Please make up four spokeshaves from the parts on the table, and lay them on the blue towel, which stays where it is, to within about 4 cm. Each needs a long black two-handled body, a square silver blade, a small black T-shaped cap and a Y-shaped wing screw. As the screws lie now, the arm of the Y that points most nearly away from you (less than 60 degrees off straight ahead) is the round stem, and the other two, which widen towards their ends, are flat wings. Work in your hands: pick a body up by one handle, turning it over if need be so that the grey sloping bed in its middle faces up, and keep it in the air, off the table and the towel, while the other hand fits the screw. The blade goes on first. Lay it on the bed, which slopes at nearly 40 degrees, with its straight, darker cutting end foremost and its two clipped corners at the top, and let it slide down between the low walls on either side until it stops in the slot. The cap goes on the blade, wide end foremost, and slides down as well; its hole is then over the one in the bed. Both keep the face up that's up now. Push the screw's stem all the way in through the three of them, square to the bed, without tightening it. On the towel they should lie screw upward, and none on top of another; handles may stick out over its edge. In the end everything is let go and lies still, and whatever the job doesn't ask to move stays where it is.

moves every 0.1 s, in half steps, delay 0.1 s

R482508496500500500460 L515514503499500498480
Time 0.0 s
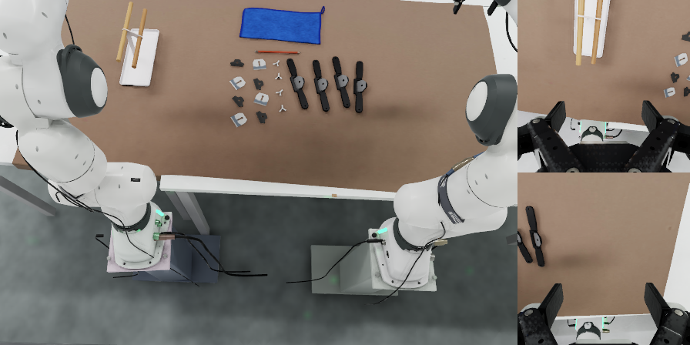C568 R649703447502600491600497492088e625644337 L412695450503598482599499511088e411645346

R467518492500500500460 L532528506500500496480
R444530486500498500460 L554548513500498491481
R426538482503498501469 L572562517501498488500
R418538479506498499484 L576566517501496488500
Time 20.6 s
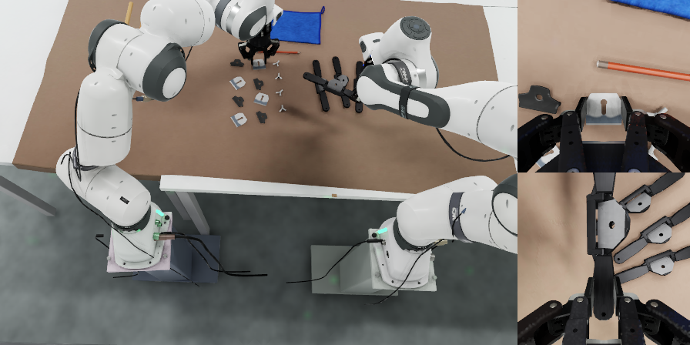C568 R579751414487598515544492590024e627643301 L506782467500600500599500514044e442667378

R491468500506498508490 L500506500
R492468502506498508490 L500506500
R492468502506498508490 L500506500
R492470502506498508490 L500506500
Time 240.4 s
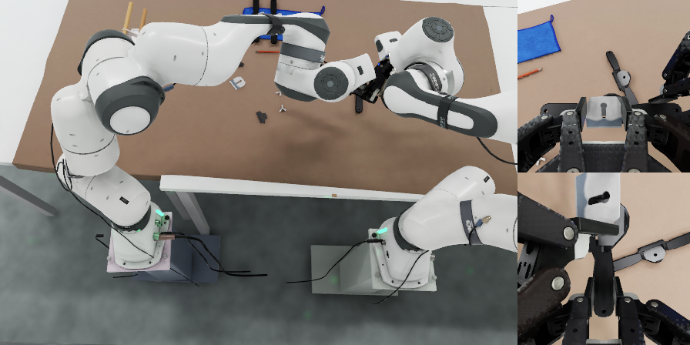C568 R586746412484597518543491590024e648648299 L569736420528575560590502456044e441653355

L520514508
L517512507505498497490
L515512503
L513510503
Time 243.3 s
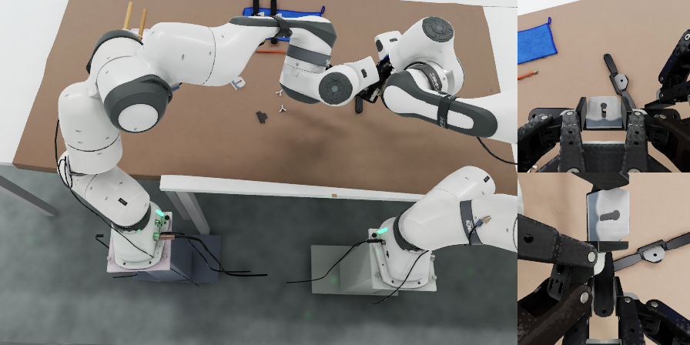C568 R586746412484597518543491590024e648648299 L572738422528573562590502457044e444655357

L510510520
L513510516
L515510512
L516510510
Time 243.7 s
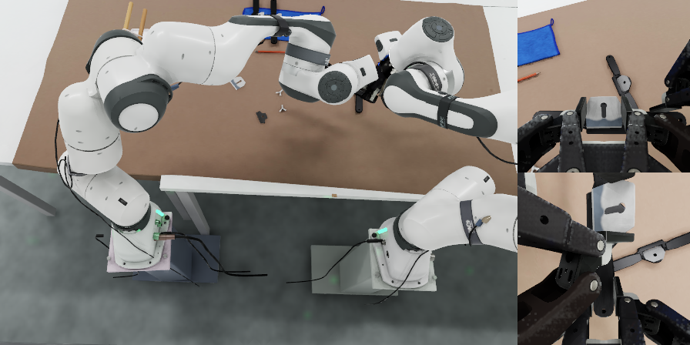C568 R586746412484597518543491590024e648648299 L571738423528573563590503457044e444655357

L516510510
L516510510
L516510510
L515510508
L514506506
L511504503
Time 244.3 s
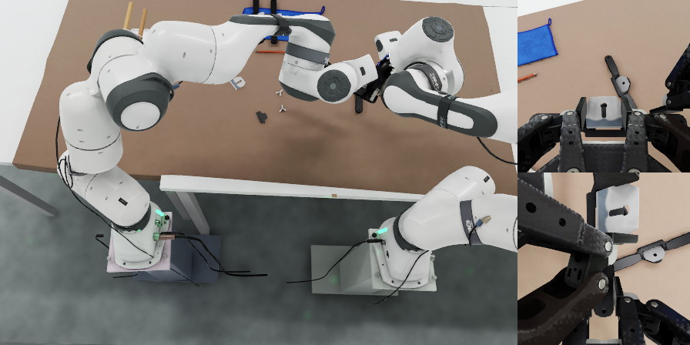C568 R586746412484597518543491590024e648648299 L572740424529573562590501456044e444656358

L507500501
hold
L499496498
L498496496
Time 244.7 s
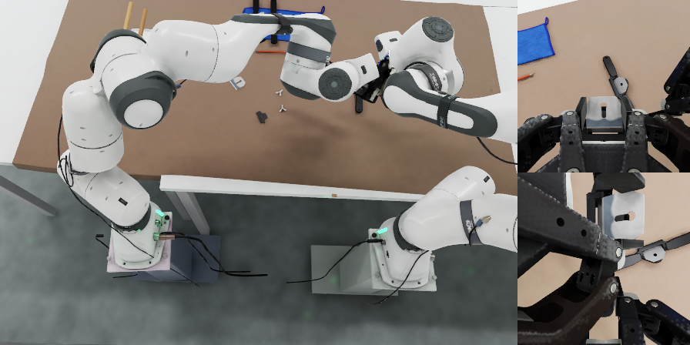C568 R586746412484597518543491590024e648648299 L573740425530573561590500456044e445657360

L498498496
L498498496
L498498496
L498498496
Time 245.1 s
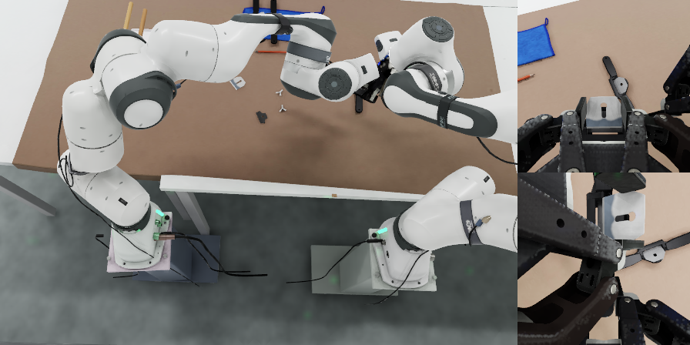C568 R586746412484597518543491590024e648648299 L574740425530573561590501456044e445657359

L496498497
L496498497
L497498499
L497498499
L497498499
L497498499
L497498499
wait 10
L497502499
L497502499
hold
hold
L499502498
L498504496
L498504496
L499504498
hold
hold
L497502499500500500514
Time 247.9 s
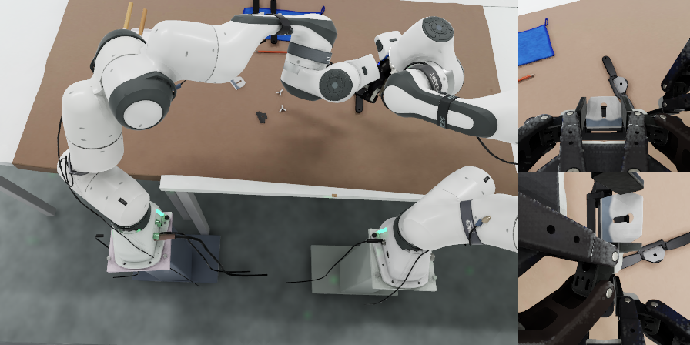C568 R586746412484597518543491590024e648648299 L574740424529573562590501456044e445657359

L497502499500500500510
L500500500500500500510
L500500500500500500505
hold
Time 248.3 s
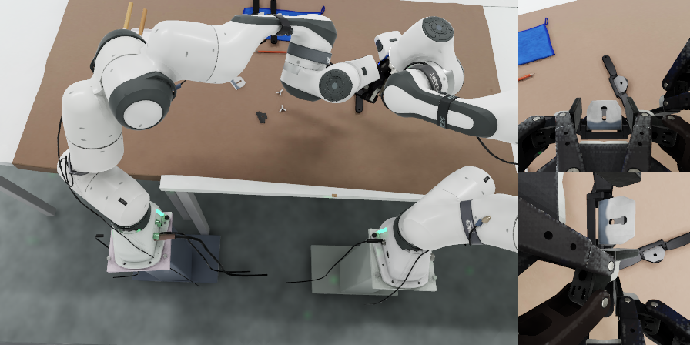C568 R586746412484597518543491590024e648648299 L573740424529573561590501456054e445657359

hold
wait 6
L491486491
L480472483
L448454477
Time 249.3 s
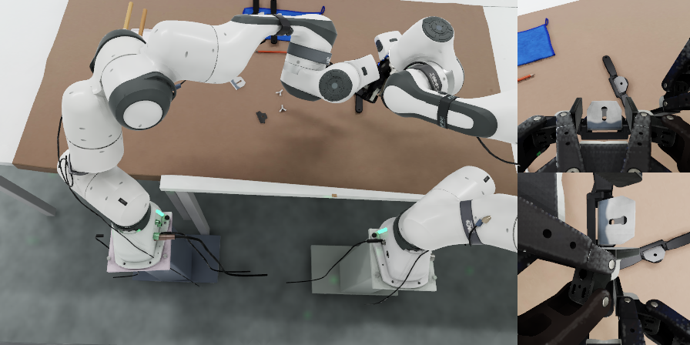C568 R586746412484597518543491590024e648648299 L573739424529573562590501456053e444656358

L418442477499498503500
L398448489
L389458503497500504500
L393472510
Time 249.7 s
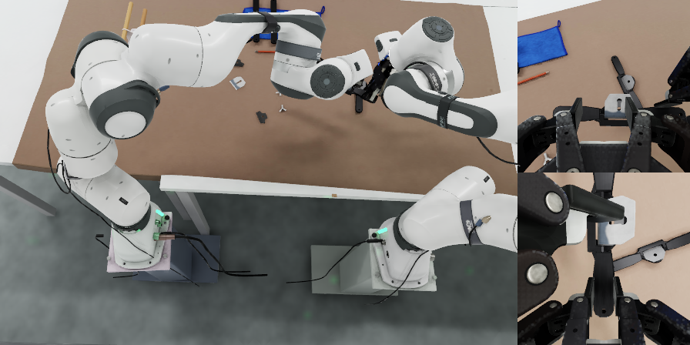C568 R586746412484597518543491590024e648648299 L562731422527574562591502458053e437650350

L398486521497502504500
L404496527497502504500
L409500528496502505500
L411504532496502505500
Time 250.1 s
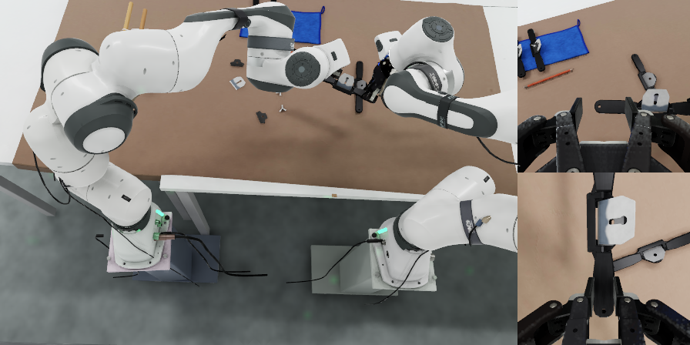C568 R586746412484597518543491590024e648648299 L548728426524575562591504459053e430646342

L414502535
L416502534497502504500
L416510534
L418516533498504505500
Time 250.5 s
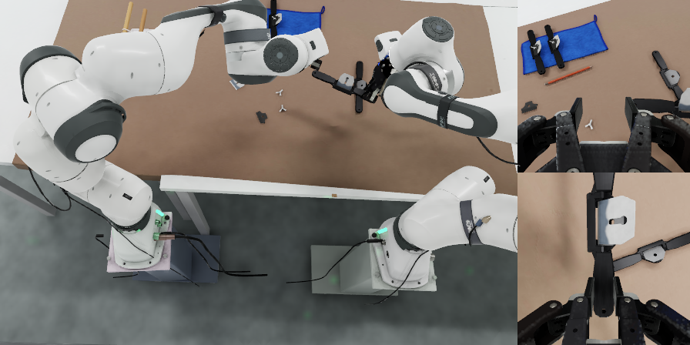C568 R586746412484597518543491590024e648648299 L535729433521576561592506461053e425645337

L421520534
L424530532497502504500
L426538531497502504500
L430544529
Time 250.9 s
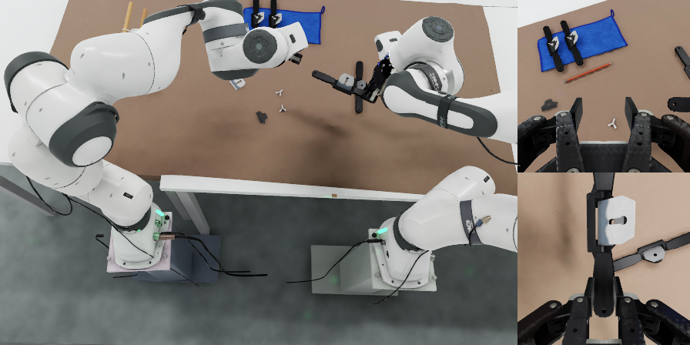C568 R586746412484597518543491590024e648648299 L522732439518578560592508462053e422644334

L436552528497504504500
L439556529498504505500
L443560529501504506500
L446562530501504506500
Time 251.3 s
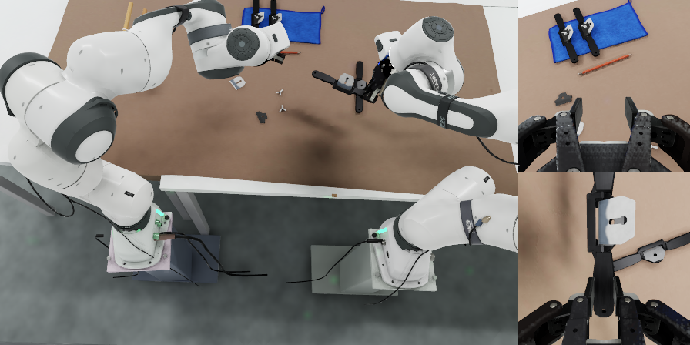C568 R586746412484597518543491590024e648648299 L508740444515579559592510463053e421644335

L449568533500504504500
L454574533
L457580535498504501500
L460584536496504502500
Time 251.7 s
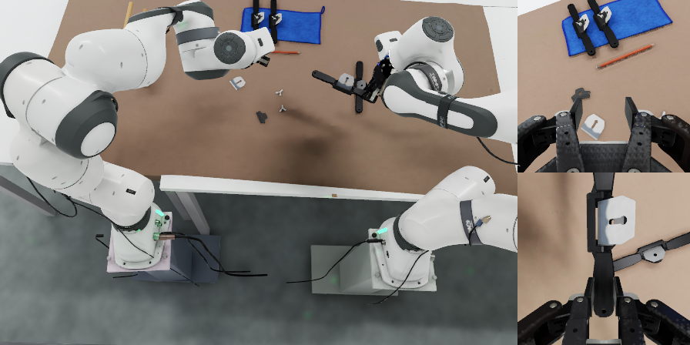C568 R586746412484597518543491590024e648648299 L499747448512579560592514464053e420644337

L465584536
L485564528
L490558525496504497500
L491550522
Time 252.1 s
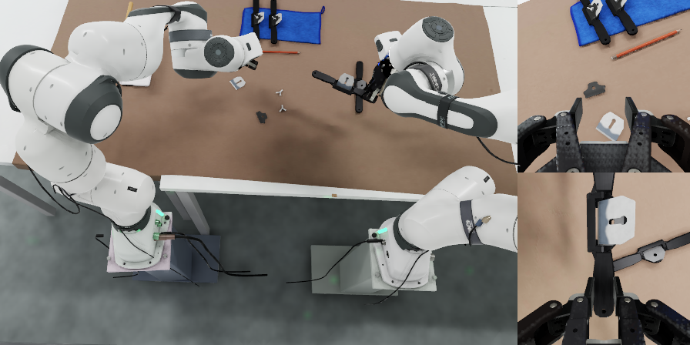C568 R586746412484597518543491590024e648648299 L490758452509580559592516464053e421645343

L492546524
L495542525498504496500
L498540523
L506532521
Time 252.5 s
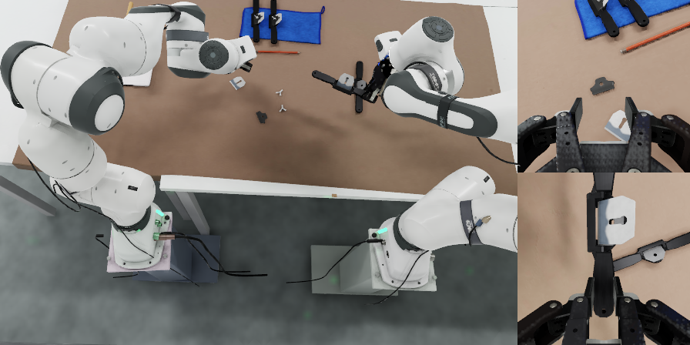C568 R586746412484597518543491590024e648648299 L486762453508580559592516465053e421645346

L510530520
L513526520498504496500
L513526520
L511528521
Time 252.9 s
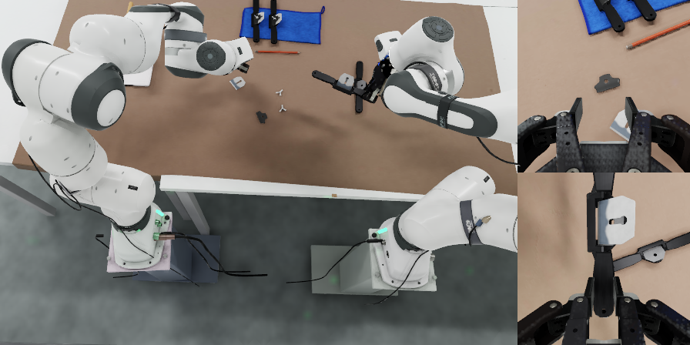C568 R586746412484597518543491590024e648648299 L483764454508581559592517465053e420646348

L511528521
L513526520498504496500
L518522518498506496500
L520518517498506496500
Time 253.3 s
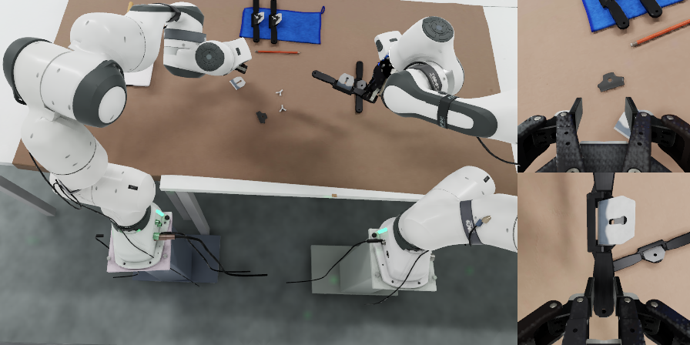C568 R586746412484597518543491590024e648648299 L482766455507581558592517465053e420646350

L522516516498506496500
L522516516498506496500
L522516516498506496500
L519516515498504496500
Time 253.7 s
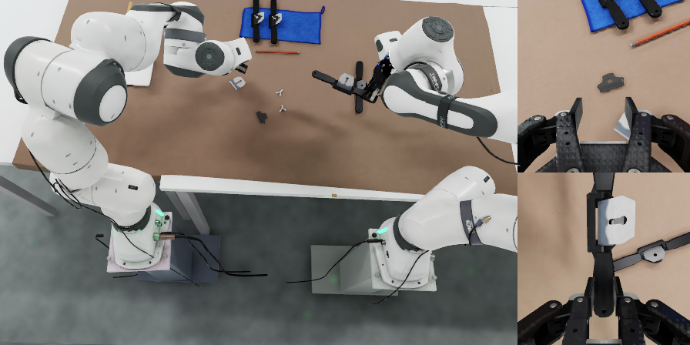C568 R586746412484597518543491590024e648648299 L483766456508581558592517464053e421647351

L516514510
L512508505
L507502501
L501494497
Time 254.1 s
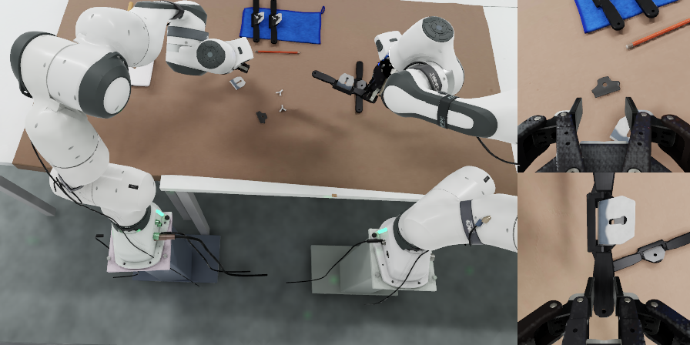C568 R586746412484597518543491590024e648648299 L485769457510581557592515463053e421648355

L498492496
L495492496
L494492496
L494492496
L494492496
L494492496
L494494496
L494494496
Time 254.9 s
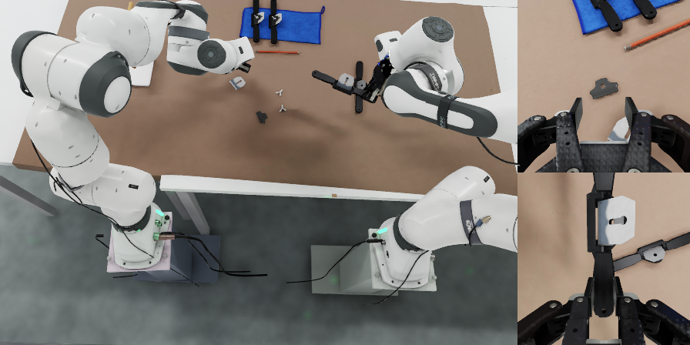C568 R586746412484597518543491590024e648648299 L485769458510581557592515463053e421648355

L495498494
L495500494
L495502494
L495502496
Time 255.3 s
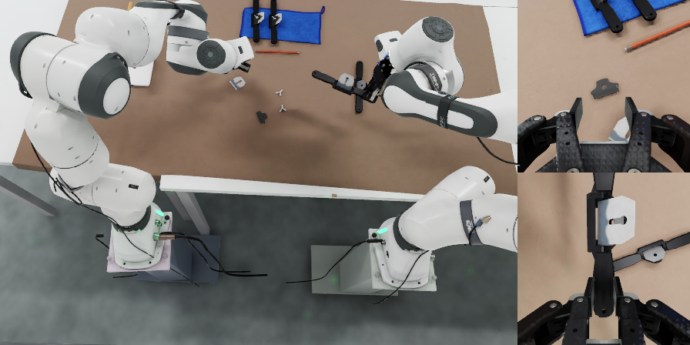C568 R586746412484597518543491590024e648648299 L485768457510581558592515463053e421648354

hold
hold
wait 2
R500502500502498504490 L501502515487492500500
R497502499504498507490 L503502523478488500500
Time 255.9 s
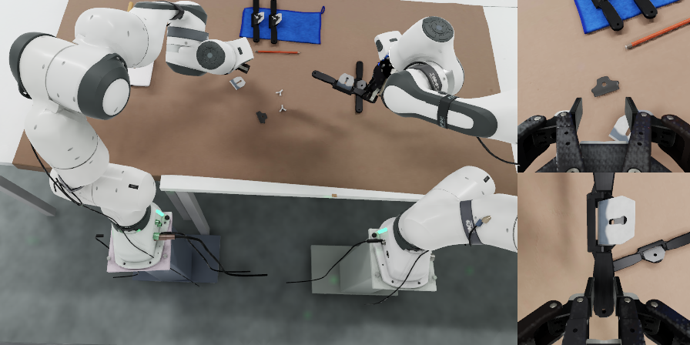C568 R586746412484597518543491590024e648648299 L484768457510581557592514464053e421647354

R497502499504498507490 L504504525476488501500
R497502499504498507490 L508508529468488503500
R497502499504498507490 L512510532461484502500
R497502499503500505490 L519514537455482500500
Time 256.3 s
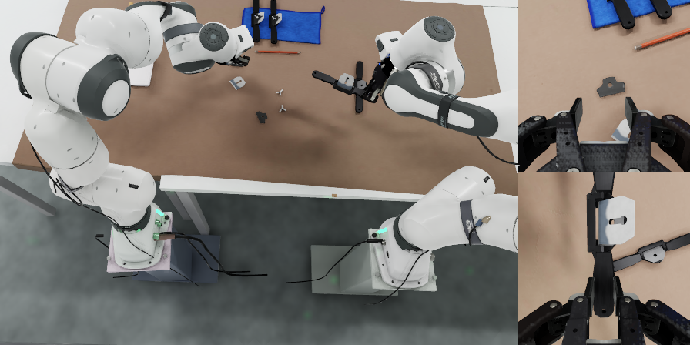C568 R586746413483597517543491590024e648648299 L483767459505588548595511471053e422648354

R496504497 L526520543452482498500
R497504495 L532530544448482495500
R497504495 L535536547445482494500
R498502496 L538546548444482492500
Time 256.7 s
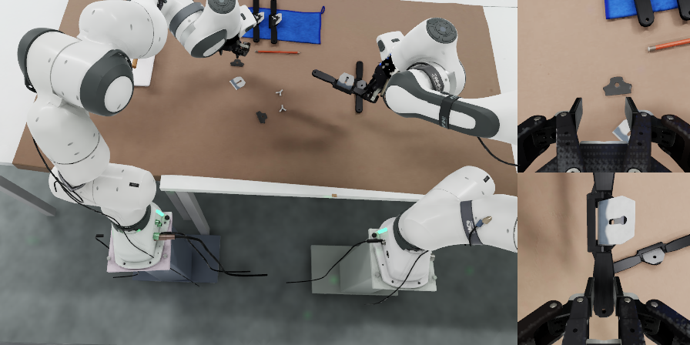C568 R586746413481596518543491590024e649649299 L481765463497596528598508482053e423650359

L542554546444480491500
L542566539456488489500
L541572533469494489500
L538572521478500489500
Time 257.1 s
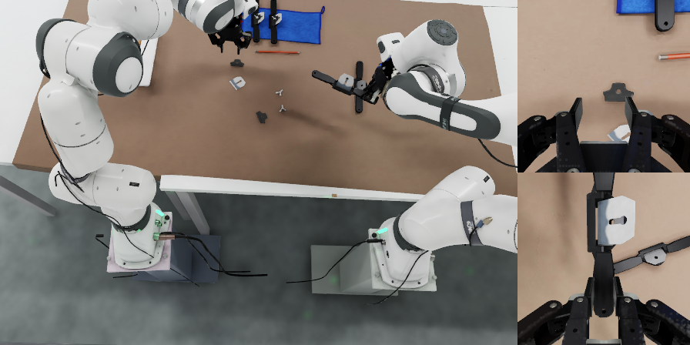C568 R585747412481596519543491590024e649649298 L482770469496600507600505492053e424656372

L534558510484502490500
L529546503489502492500
L526538502491504491500
L524536503492504493500
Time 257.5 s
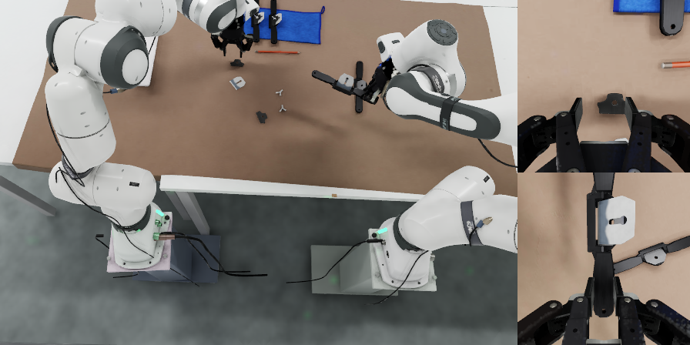C568 R585746412481596519543491590024e649649298 L483775470497600503600504493053e424660377

L524534503492504493500
L524538503492504493500
L525542505494504492500
L525544505494504492500
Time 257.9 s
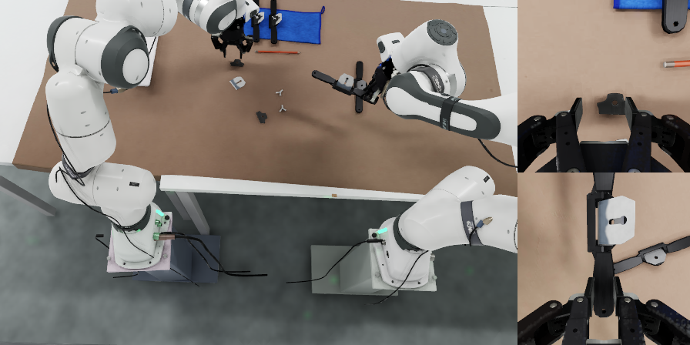C568 R585746412481596519543491590024e649649298 L483777469496600502600504493053e425660378

L526540507494504492500
L524536508494504492500
L524532508496504493500
L523528511496504493500
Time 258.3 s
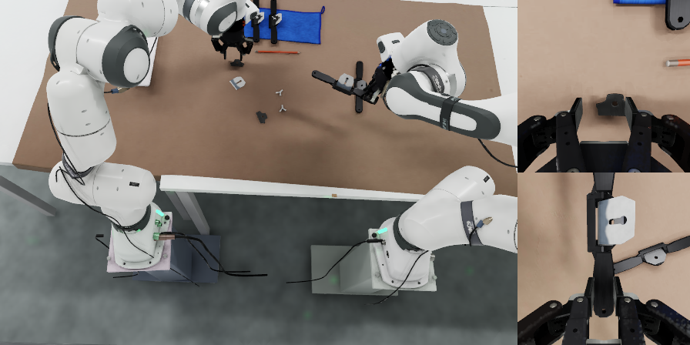C568 R585746412481596519543491590024e649649298 L483778469497600502600504493053e425661379

L523528511496504493500
L523528511496504493500
L522526509496504493500
L519520506497502495500
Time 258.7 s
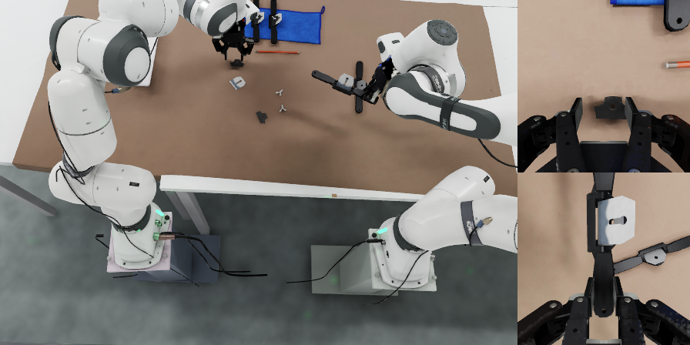C568 R585746412481596519543491590024e649649298 L484780469498600501600502492053e425662380

L513510504
L507500501
L501496497
L497496495
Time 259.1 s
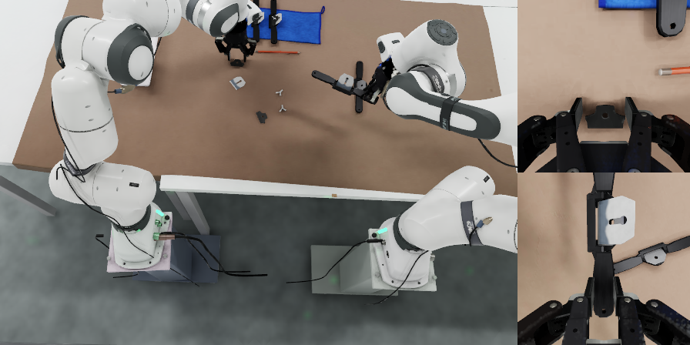C568 R585746412481596519543491590024e649649298 L487782470500600500600500491053e426664382

L495496496
L495496496
L495496496
L495496496
L495496496
L495496496
L495496496
L495496496
L495496496
L495496496
L495496496
L495496496
L497498495
L498498496
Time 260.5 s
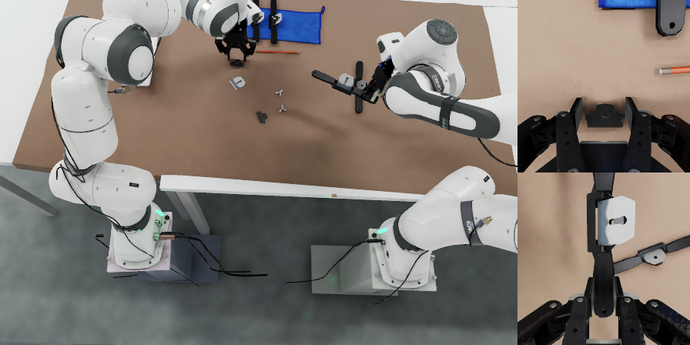C568 R585747412481596519543491590024e649649298 L487782470500600501600500491053e426664382

L499500498498500501460
L500500500498500501460
L500502500498500501460
L501500502499500498464
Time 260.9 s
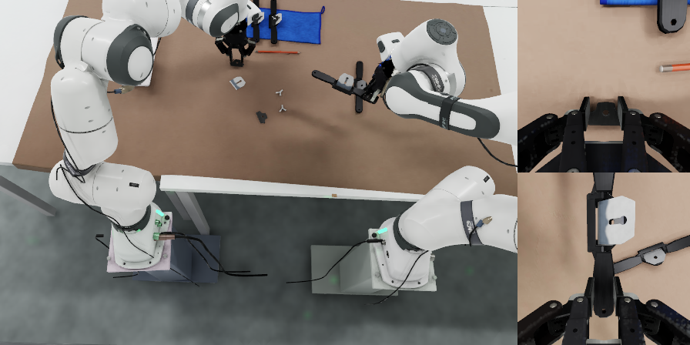C568 R585747412481596518543491590024e649649298 L486782470499600500600501491030e426663381

L503504501499500498477
L501504502499500498477
L502502504500500500477
L502502504
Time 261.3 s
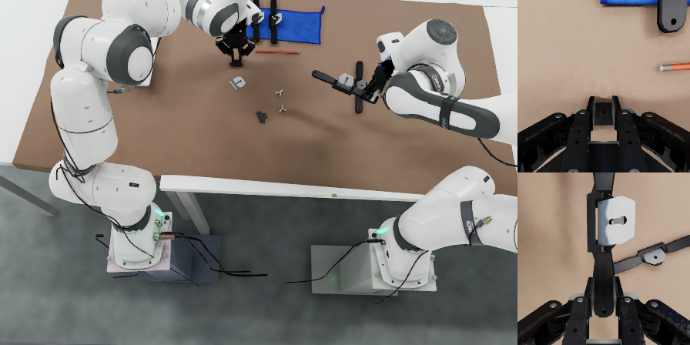C568 R585747412481596518543491590024e649649298 L486782470500600500600500491023e426663381

L502502504
L502502504
L502502504
L502502504
L502502504
L502502504
L502502504
L502502504
L502502504
L502502504
L502502504
L501502502
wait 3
L500484500
L500464500
L500424500506504499490
L502390499512506496490
L504358487518508495490
L504338473520510494490
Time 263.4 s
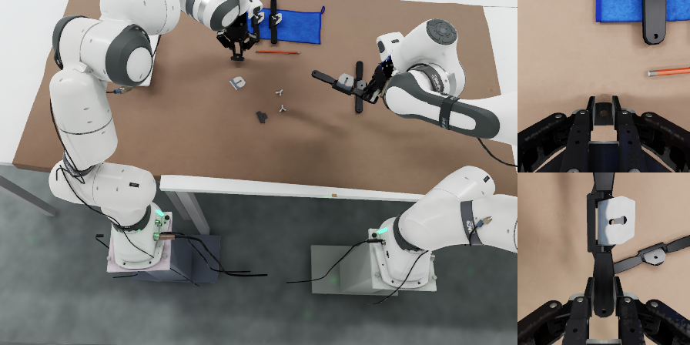C568 R585747412481596518543491590024e649649298 L489772473501600505599499489023e425660377

L519344450524512494490
L534362431524512494490
L545404416524510494490
L551436415524510494490
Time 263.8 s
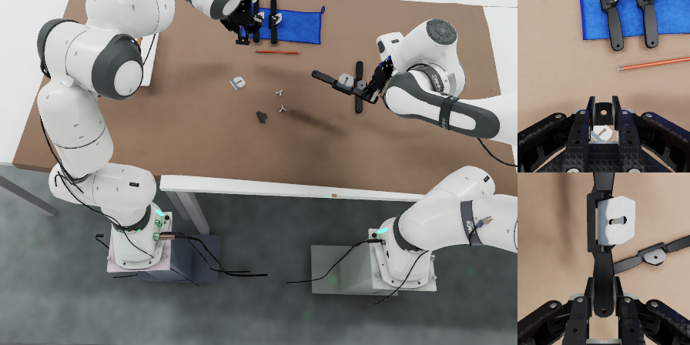C568 R585747412481596518543491590024e649649298 L494752470505599514599498483023e425654367

L553460419523508493490
L557472422523504493490
L557476423523504493490
L557474426524504494490
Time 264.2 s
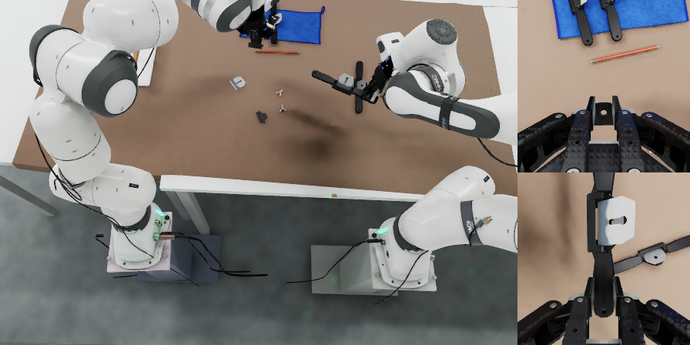C568 R585747412481596518543491590024e649649298 L506745460510597523597496476023e425649358

L554472430527504495490
L550470432529504496490
L550470432529504496490
L550472432529506496490
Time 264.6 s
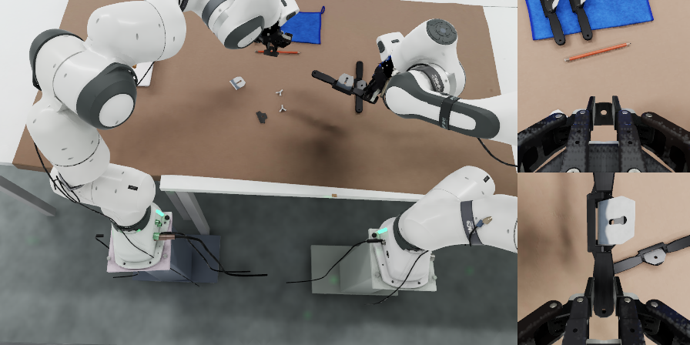C568 R585747412481596518543491590024e649649298 L518743451514594532596495471023e427648352

L550470432529506494490
L551470433529506494490
L551470433527506495490
L553470432527506495490
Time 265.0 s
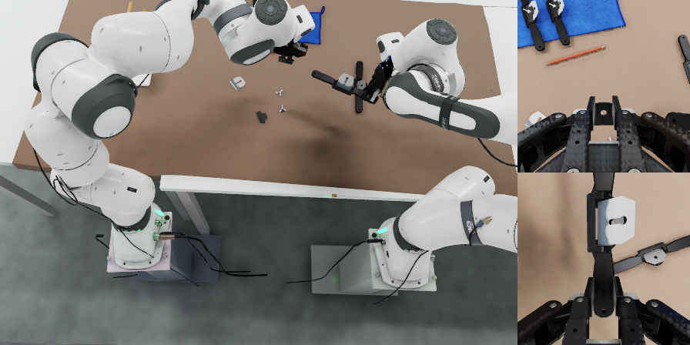C568 R585747412481596518543491590024e649649298 L531739441519589542594497466023e428647348

L553470432526506494490
L556472433526506494490
L556472433525506492490
L558472434523506493490
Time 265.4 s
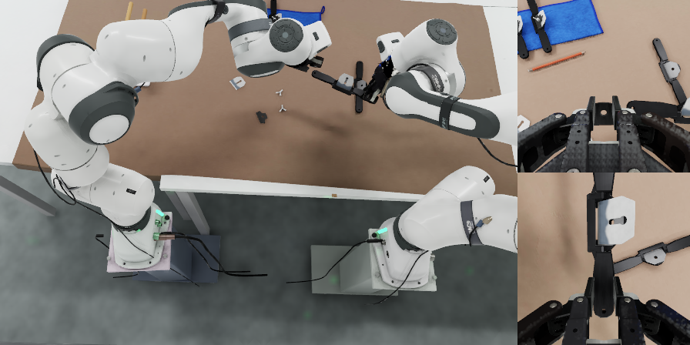C568 R585747412481596518543491590024e649649298 L542736432522583551592499461023e429647346

L566476440521506494490
L572480448521506494490
L579488453519504493490
L583506464513504495490
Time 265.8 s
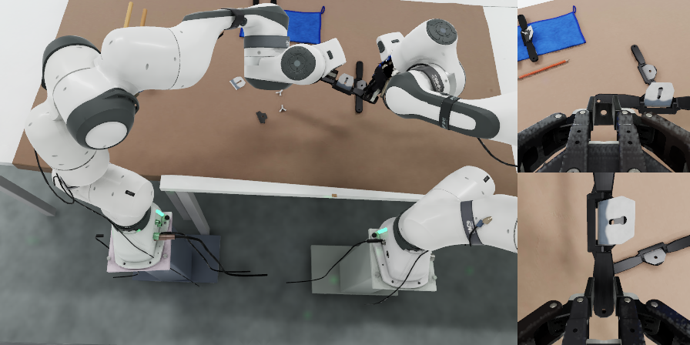C568 R585747412481596518543491590024e649649298 L552733424527577559591500458023e431648346

L582518476509502495490
L577524488505502497490
L566524493
L555522499
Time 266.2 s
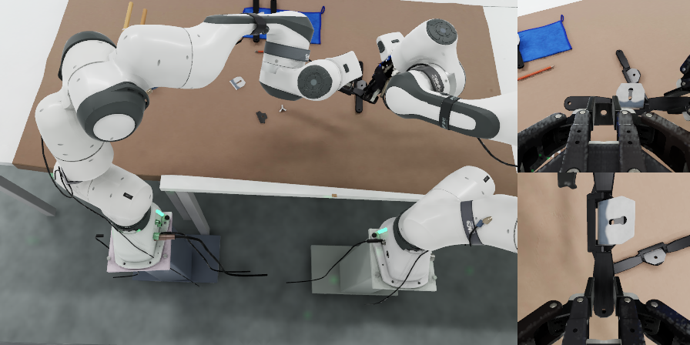C568 R585747412481596518543491590024e649649298 L561734421528574561590501456023e435650351

L545518500
L537514501
L530510501
L524506499505498497490
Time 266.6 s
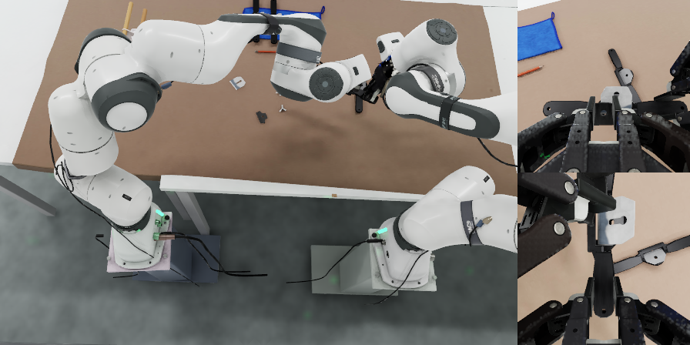C568 R585747412481596518543491590024e649649298 L567738421528575560590501456023e440653356

L521504498505498497490
L521504498505498497490
L522504500505500497490
L518504500
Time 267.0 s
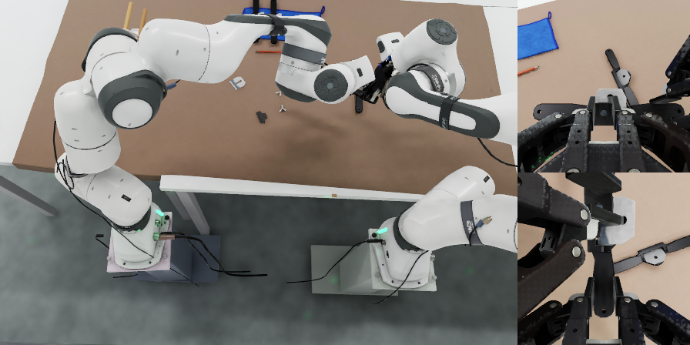C568 R585747412481596518543491590024e649649298 L570739421528575560590501456023e442655359

L513502500
L508500498
L505496497505498497490
L505494497505498497490
